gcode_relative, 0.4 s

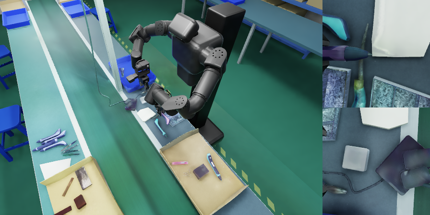R 237 -201 142, -1 0 -100, 6 -100 0, 67. L 238 46 84, 0 0 -100, -98 -20 0, 20. Camera 679 704 1125, -35 -52 -78, -84 55 1

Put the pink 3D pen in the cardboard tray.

T1 G91 G1 X0.0 Y0.0 Z0.0 A0.0 B0.0 C0.0 S65.7
T2 G91 G1 X4.6 Y41.4 Z3.5 A0.7 B0.3 C4.5 S5.6
